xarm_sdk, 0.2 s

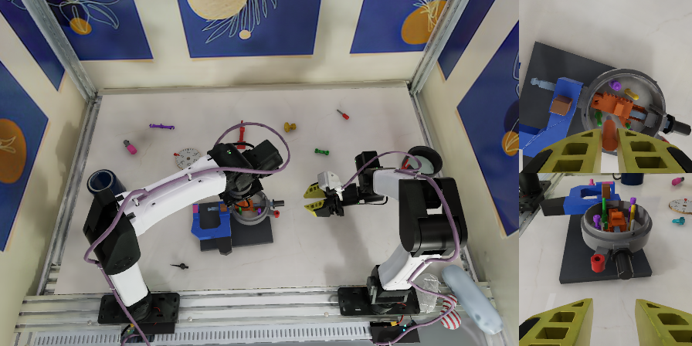R 247 -139 101, 1 95 -32, 100 -1 -1, 26. L 251 45 163, 33 6 -94, 41 -91 8, 8. Camera -175 -7 977, 51 0 -86, -3 -100 -1
right.set_servo_cartesian([246.7, -138.8, 101.4, -178.9, -71.2, 88.5])
right.set_gripper_position(240)
left.set_servo_cartesian([250.6, 45.0, 163.3, 175.0, -19.2, 25.9])
left.set_gripper_position(77)

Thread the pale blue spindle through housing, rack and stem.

right.set_servo_cartesian([247.3, -139.9, 100.6, -178.4, -71.2, 87.7])
right.set_gripper_position(248)
left.set_servo_cartesian([243.0, 50.8, 149.8, 179.0, -14.3, 28.7])
left.set_gripper_position(0)
